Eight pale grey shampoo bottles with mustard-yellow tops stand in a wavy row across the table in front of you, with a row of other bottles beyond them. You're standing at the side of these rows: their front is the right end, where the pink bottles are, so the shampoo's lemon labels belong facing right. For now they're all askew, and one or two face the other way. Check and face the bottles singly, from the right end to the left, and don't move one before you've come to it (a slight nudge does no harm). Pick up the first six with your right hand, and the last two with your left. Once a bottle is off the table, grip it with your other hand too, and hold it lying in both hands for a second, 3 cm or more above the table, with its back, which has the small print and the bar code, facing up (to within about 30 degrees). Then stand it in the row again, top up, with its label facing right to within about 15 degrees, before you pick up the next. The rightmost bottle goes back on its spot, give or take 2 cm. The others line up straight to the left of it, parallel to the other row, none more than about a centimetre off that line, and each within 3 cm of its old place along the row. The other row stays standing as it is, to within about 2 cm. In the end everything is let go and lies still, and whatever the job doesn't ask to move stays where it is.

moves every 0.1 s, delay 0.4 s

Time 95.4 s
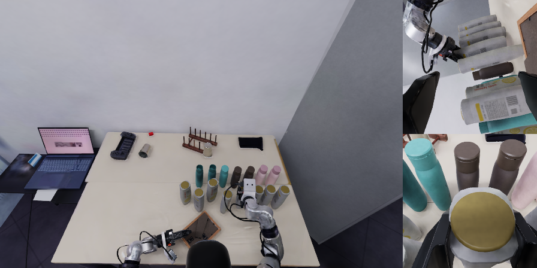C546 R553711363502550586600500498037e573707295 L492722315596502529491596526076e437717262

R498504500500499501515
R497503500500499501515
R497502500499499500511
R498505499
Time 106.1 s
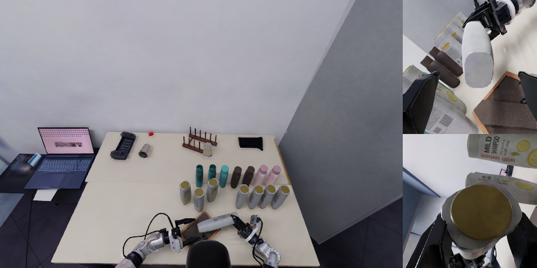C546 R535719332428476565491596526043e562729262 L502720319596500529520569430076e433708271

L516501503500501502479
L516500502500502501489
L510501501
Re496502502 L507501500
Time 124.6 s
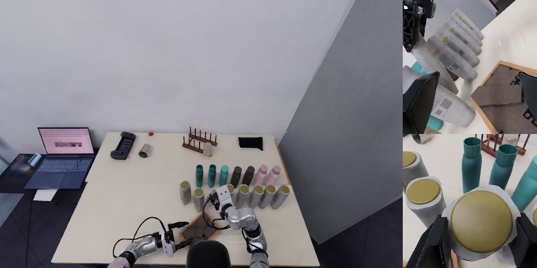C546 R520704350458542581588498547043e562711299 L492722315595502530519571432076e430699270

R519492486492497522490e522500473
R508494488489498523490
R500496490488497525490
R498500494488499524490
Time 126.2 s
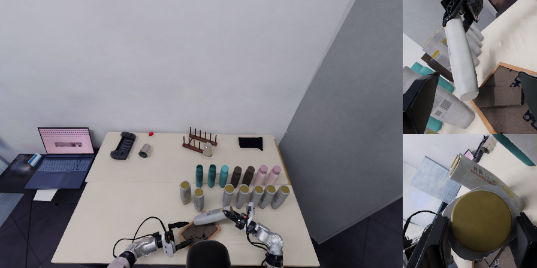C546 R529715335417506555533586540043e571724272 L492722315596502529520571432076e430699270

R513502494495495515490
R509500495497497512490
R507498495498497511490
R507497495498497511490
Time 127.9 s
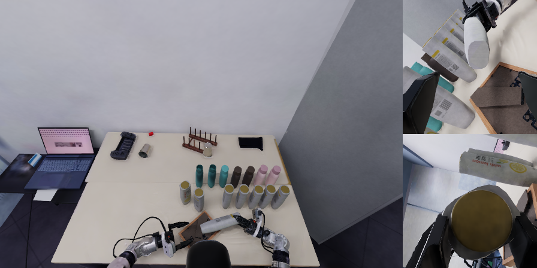C546 R538720331412483544493597525043e576720272 L492722315596502529520571432076e430699270

hold
hold
hold
L514499503
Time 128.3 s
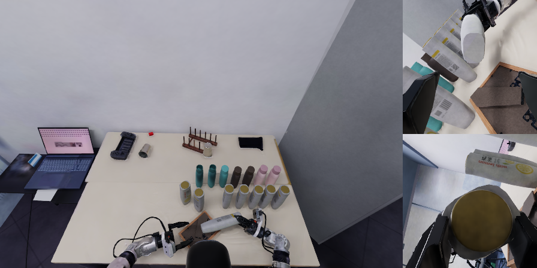C546 R538719331412480544491596526043e576720272 L492722315596502529520571432076e430700271

L529498507500501500500
L539498509
L540499510499501500500
L537500509
L533501508499501501500
L525501506
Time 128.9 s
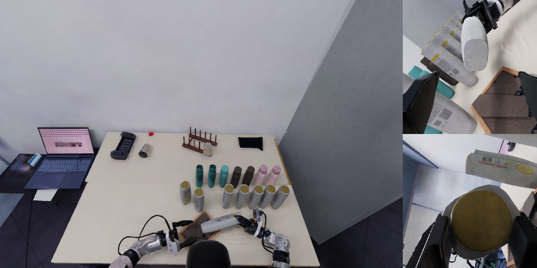C546 R538719331412480544491596526043e576720272 L500721317596501528519571432076e431702273

Re505496498 L520501504500501501479
Re505496498 L518501503501501501479
L517500503501501500489
L511500501
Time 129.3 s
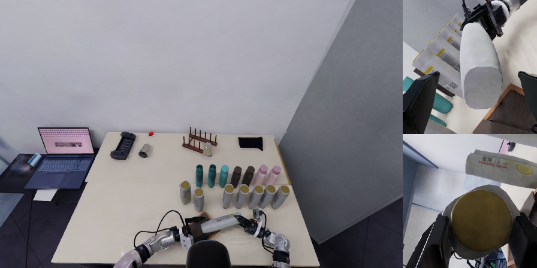C546 R538719331412480544491596526043e576720272 L512720321596501528519570431076e435707278

L507501501
L506500501
L505500500501501501460
L503500499501501501460
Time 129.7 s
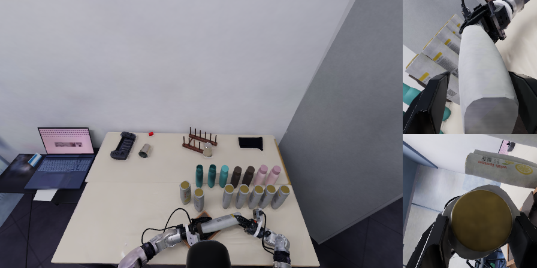C546 R538720331412480544491596526043e577719272 L517721322596501527519570431056e438709281

L503499498502501500474
L503499498502501500477
L502499498502501500477
L502498499501500500477
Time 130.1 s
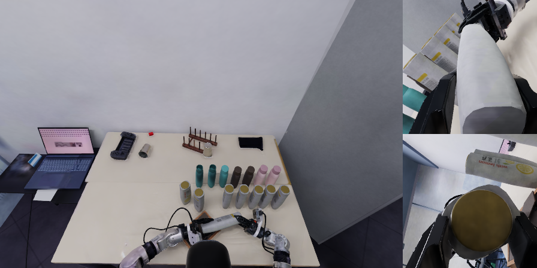C546 R538719331412480544491596526043e577719272 L518721323596502527518570431039e439710282

R500500500499500500521 L502498498
R500500500499500500521 L502499499
R500501500499500499516 L501499499
R500503500 L501496499
R500504500 L500495500
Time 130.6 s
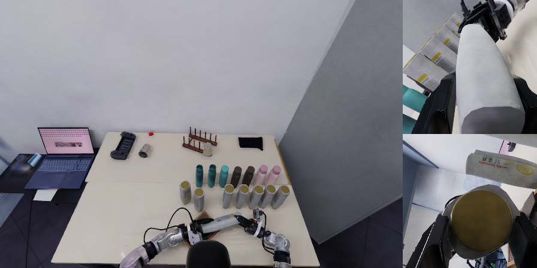C546 R539719331413479544491596526047e577719272 L518721323596502528519570431039e439710282

R499503500 L500495500
R499503500 L500496500
R500505501499505501519 L500496501511500501490
R500507501499510503519 L500497501521500504490
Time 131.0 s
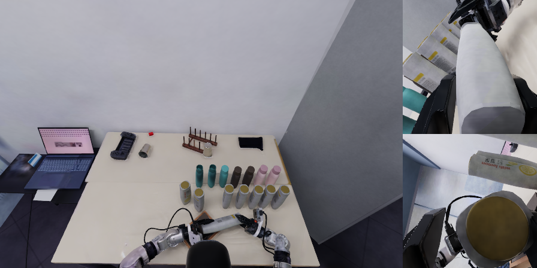C546 R539718331413479544490596526062e577719272 L519722322596504527516570431039e439710282

R501506503500514504509 L500499501527500507490
R502501504500517504500 L500501501533500509490
R502498505500520505500 L500500501538500510490
R502495505500521506500 L500500502542500511490
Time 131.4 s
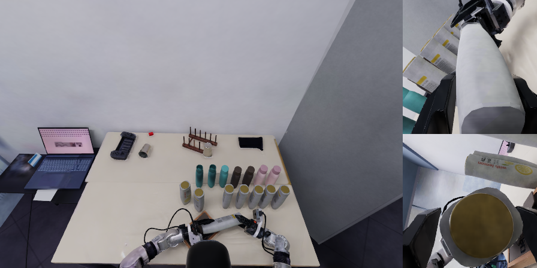C546 R538721331415479549490596525080e575721269 L519721322596502527515577439039e439710282

R502494505500522506500e463516479 L499500502543499511490
R502495505500521505500e459514481 L499499503544499511490
R502497504499521504500 L499499504544498511490
R502500502499513501500 L499498505529498507490
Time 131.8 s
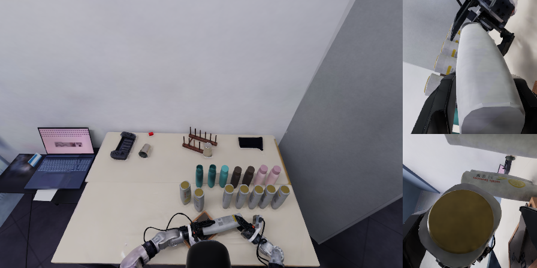C546 R538722332430475567490596525081e567726261 L519721322597503526504597476039e439710282

R500500500499506500500 L499497506515498502490
L499496505505498499490
R497501499 L499496506503497499490
R497501499 L498497506502497499490
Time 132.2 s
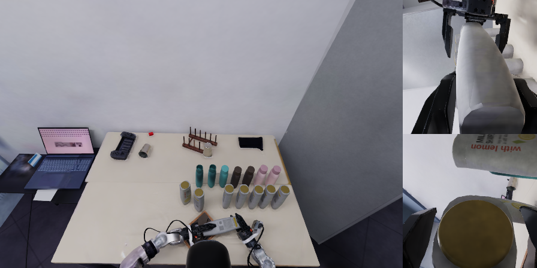C546 R539720334450471582490596527081e556730255 L519722321597504525490597523039e439710281

R497501499 L498497506502497499490
R497501499 L499498504
R497501499 L499499503
R498500500
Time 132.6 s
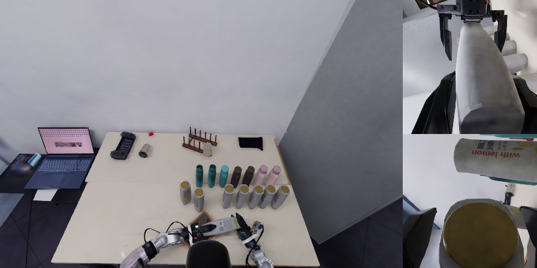C546 R540720334451472583491596527081e554730254 L519721321597503525490596526039e439710281

hold
hold
hold
R502499497500501500479
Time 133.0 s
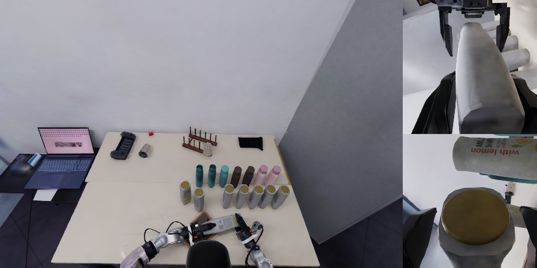C546 R539721334451472583491596526081e554730253 L519721322596502527490596527039e439710281

R503497495500503500479
R503497495500503500460
R503497498501502500460
R502499500500500500467
R502500500500500500479
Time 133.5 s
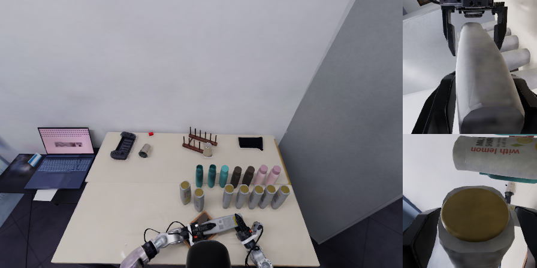C546 R539721333451473583491596526061e554730253 L519721322596502527490596527039e439710281

R502500500500500501479
R502500500500500501479
hold
hold
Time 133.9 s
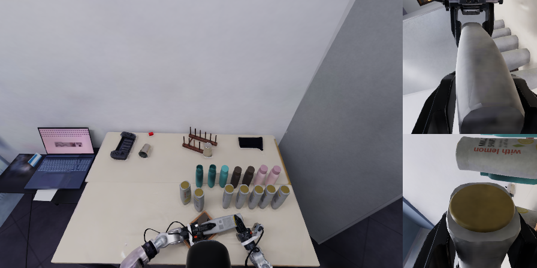C546 R539720332452473584492596527036e553730252 L519721322596502527490596527039e439710281

hold
hold
hold
hold
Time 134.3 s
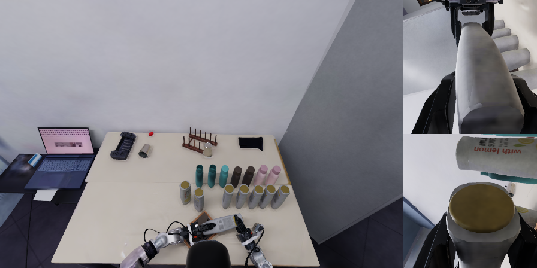C546 R539720332452473583491596526036e553730252 L519721322596502527490596527039e439710281

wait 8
L500500500500500500538
L500500500500500500538
R498500500 L500503499499500501529
R492498498 L501505498498501502509
R494498498 L501504498
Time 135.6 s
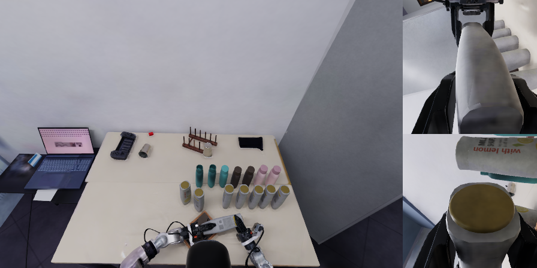C546 R540720333453473584491596526036e553730252 L519720322596500527492596528047e439710281

R496498499 L501504498
R498498500 L500502499
R499498500 L485501496
L471501492
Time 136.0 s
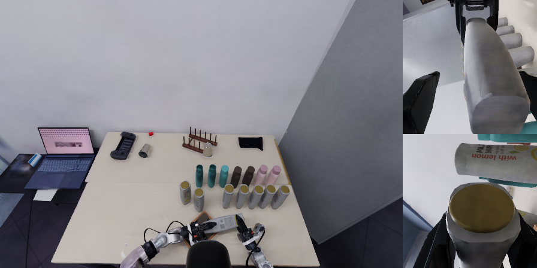C546 R540721333453473584491596526036e553730251 L519720322596501527491596527076e439710281

L468498491
R499495500503500496490e497501504 L470495491
R498490500505499493490e499501506 L469496491
R499486500507498491490 L466497490
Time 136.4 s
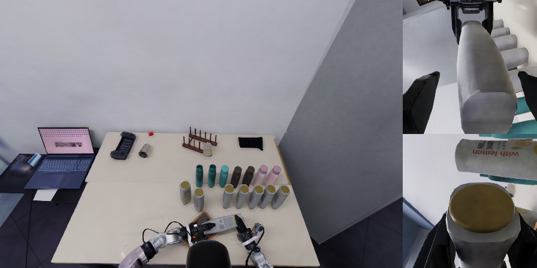C546 R540720333453473584491596526036e553730252 L513722321596504528489596526076e437708279

R500486500507497491490 L465498491
R500487503509498487490 L469501492501499500500
R500488506510499483490 L473504494501498500500
R500489510510500480490 L484503497487498496500
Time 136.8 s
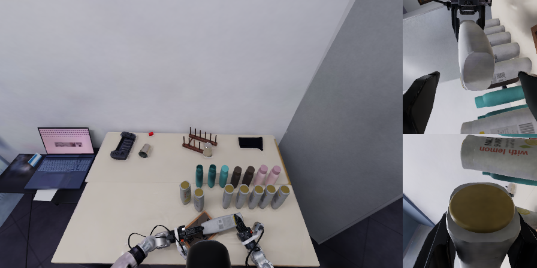C546 R539717333449472581497595531036e554730253 L502721318596502527491596525076e431702273

R502489513509501479490 L492502500472499492500
R502486515508502478490 L497500501461499488500
R502484516507502478490 L498501500457499488500
R500480518506503478490 L498501499457499487500
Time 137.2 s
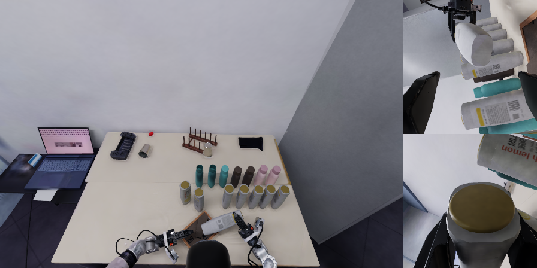C546 R538713334440474576513590542036e558730258 L493722315596502528491597522076e429697269

R499477518506503478490 L498500499457499487500
R495474518506504478490 L498500500457499487500
R493472518505505479490 L498499501457499487500
R488473518504506479490 L497500501457499487500
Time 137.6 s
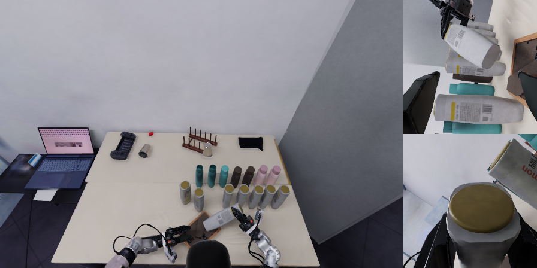C546 R536707339433484573536578550036e564728266 L492722315596502529505597475076e429697271

R487474518503508479490 L497501500456498487500
R485478519502509479490 L496502501456498487500
R485482521501511479490 L497502501456498487500
R487490524500513480490 L497503501471498492500
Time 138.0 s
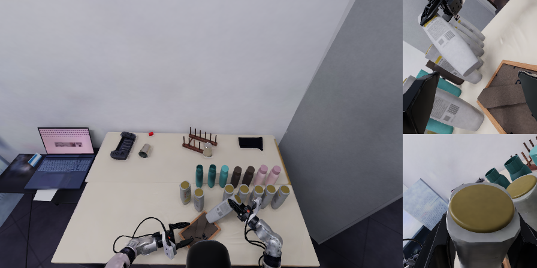C546 R532698346433498574558561555036e568723278 L493721315596502527518570431076e430696273

R489496527499514481490 L497503501486498497500
R490506531498516482490 L498503500496499500500
R489512533498519482490 L498502500
R486518532498521483490 L499502500
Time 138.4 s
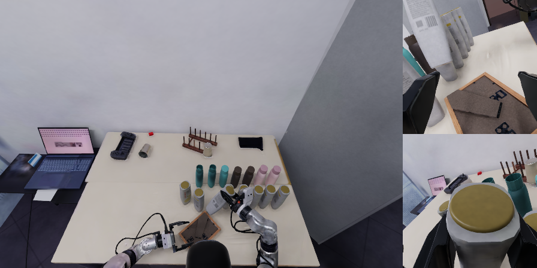C546 R524691351440512579576539552036e567716291 L493721315596501528527528408076e430695274

R486518529500522485490 L499502500
R495511522501518490490
R502511516502519492490
R506512513502521492490
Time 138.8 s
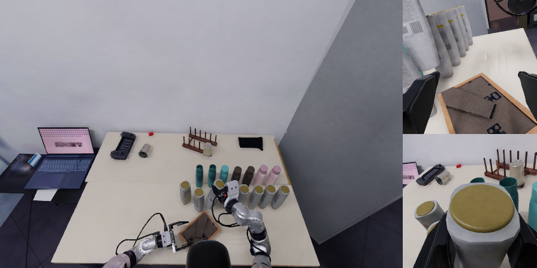C546 R516695359456526586590521540036e560711300 L492721315596501529528525407076e430694274

R507509511502518494490
R515506508503515495490
R520503505504514496490
R518502503504512497490
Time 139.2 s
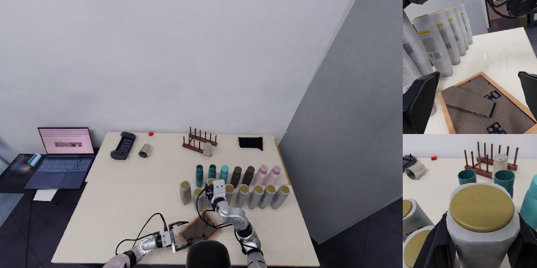C546 R511702363475531592597509524036e552712302 L492722315596501529528524407076e430694274

R515497503504510499490
R514496503504510499490
R514497502504509499490
R514497502504509499490
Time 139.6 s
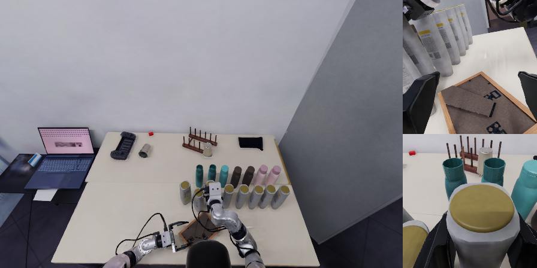C546 R513707364488532594599502512036e549714300 L492722315596501529528524407076e430694274

R515497503504509499490
R513494504504508500490
R510493504504507500490
R509491504503506501490
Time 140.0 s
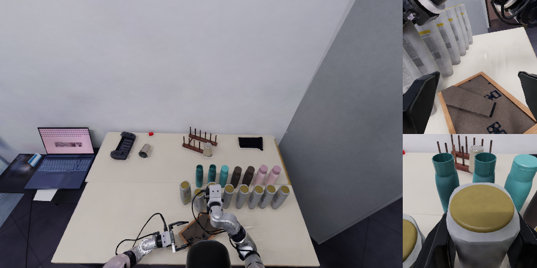C546 R515710363493532595600500507036e549716299 L492722315596501529528524407076e430694274

R508492504503505501490
R509492504503505500490
R509492504503505500490
R508493503502504500490
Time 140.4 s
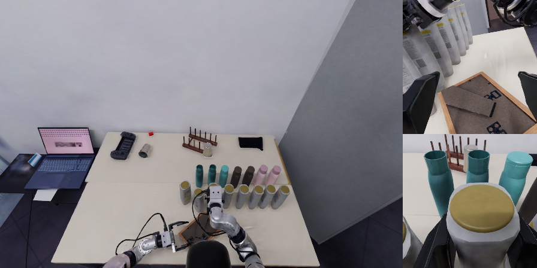C546 R516710363496531595600499504036e549716298 L492722315596501529528524407076e430694274

R505495502
R502497501
hold
hold
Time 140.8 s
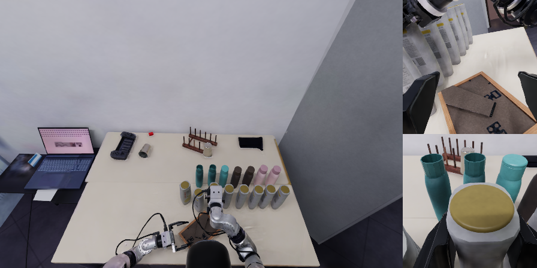C546 R518709363499529596600499501036e549716298 L492722315596501529528524407076e430694274

hold
hold
R499509501501499501490
R499516501
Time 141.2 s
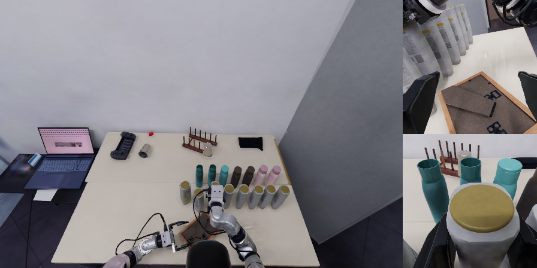C546 R519708364500528596600499500036e549716298 L492722315596501529528524407076e430694274

R499517501
R499512500
R499508500
R499507500
R499504500500499500517
R500503500500499501517
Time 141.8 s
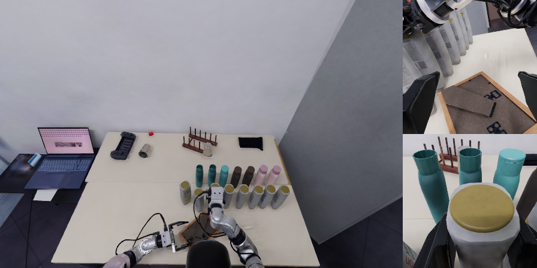C546 R519713364500528596600500500036e550718296 L492722315596501529528524407076e430694274

R500503499500500500512
R499504499
R499505498
R499506498
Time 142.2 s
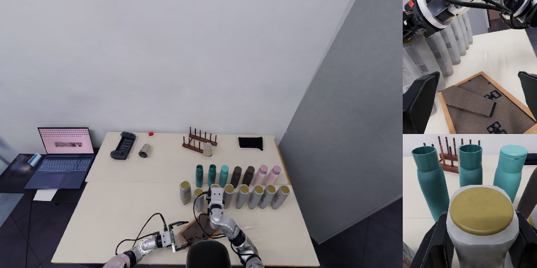C546 R519713364500527596600501500050e551719296 L492722315596501529528524407076e430694274

R500505498
R500499491 L500496513494494502486
R499493484 L501492527489488504486
R498486474 L502489536485484504492
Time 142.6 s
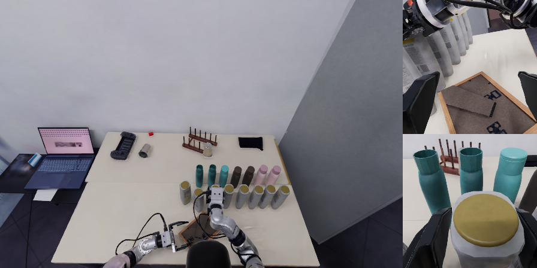C546 R519714364500526596600501500051e551719295 L492722315596501529528524407076e429693274

R499481467 L504490537484483504500
R500486475 L503493526489488502500
R501497477503491498500 L502493525489488503500
R503507476505484497500 L502489530488485504500
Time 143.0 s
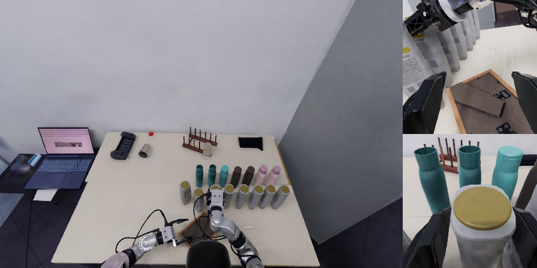C546 R519711360500527596600500500051e551720294 L492720322592509539537518409062e429690274

R502513475509479498524e544511464 L503485532486482504500
R499513479512478500524e547505457 L502488529485481504500
R499510484512477501513 L502489524486480505500
R496505486511476501500 L504488521487480505500
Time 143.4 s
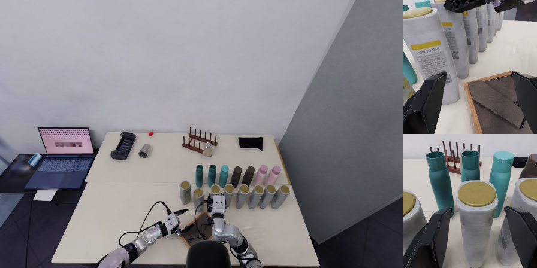C546 R521710350494525597600498507051e555722289 L492716333583520552552509415062e430686276

R495502486508476501500 L506489514489480504500
R496502486506477501500 L506490510491479504500
R499502485506477500500 L507491508494478504500
R501502483506478500500 L508491508496478504500
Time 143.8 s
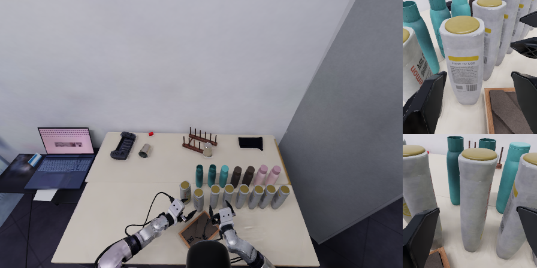C546 R522716344467515593594495534075e571722276 L493712343566534567571500430062e431682280

R503501480507478500500 L505494506498485502500
R504500478507478500500 L501495503499493501500
R507499475507478499500 L499495502
R509499473507478499500 L502494502
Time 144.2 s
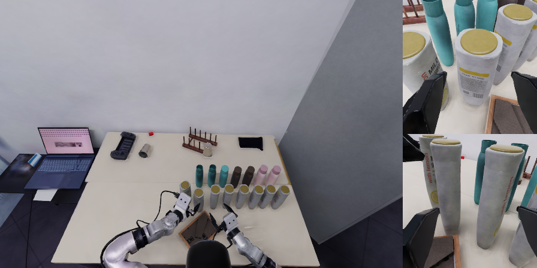C546 R520718338442510581580492559075e580716268 L495709347544543578587500451062e434681286

R511498473507480499500 L502493502e500505501
R511498476507483499500 L502493502e500506501
R510498480505487499500 L501494502
R508499489503493500500 L501496502
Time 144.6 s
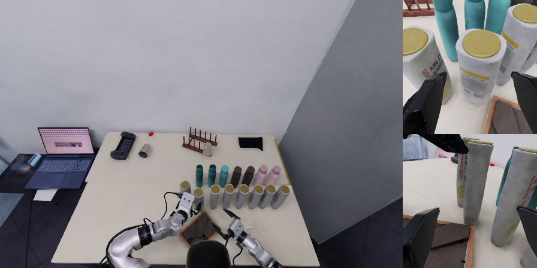C546 R522719329421505561560487579075e585711263 L495710347539546580590500456062e436681289

R508499492502494500500
R508500492501495500500
R508500492501495500500
R508500493501496500500
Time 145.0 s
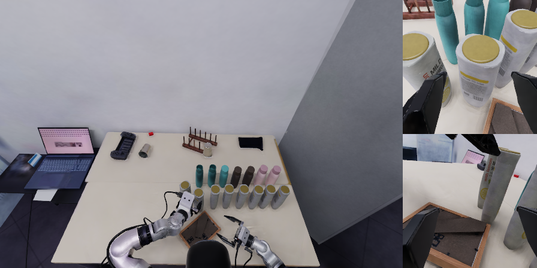C546 R524718321411502545544480587075e587708260 L496708347539545580590500456062e436682290

R508500493501496500500
R508500493501496499500
R508500494501496500500
R507500496
